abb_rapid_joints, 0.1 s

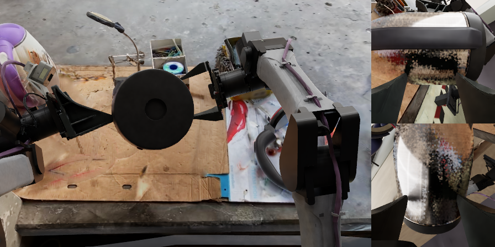R joints 9 139 127 -72 -74 52, 428 10 202, -12 95 -28, -68 -28 -68, 81. L joints 18 102 47 69 81 -67, 371 170 212, 45 -89 4, -56 -25 79, 79. Camera 2 1 705, 58 1 -81, 0 -100 -1
T_ROB_R: MoveAbsJ [8.8,138.6,127.0,-71.6,-73.6,52.2], vmax, fine, tool0;
T_ROB_R: g_MoveTo 80.8;
T_ROB_L: MoveAbsJ [17.9,101.6,46.9,69.2,80.9,-66.5], vmax, fine, tool0;
T_ROB_L: g_MoveTo 79.5;

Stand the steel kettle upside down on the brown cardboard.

T_ROB_R: MoveAbsJ [11.7,140.7,126.9,-75.2,-69.6,68.0], vmax, fine, tool0;
T_ROB_R: g_MoveTo 78.5;
T_ROB_L: MoveAbsJ [14.1,106.4,50.0,71.1,77.1,-82.9], vmax, fine, tool0;
T_ROB_L: g_MoveTo 78.3;
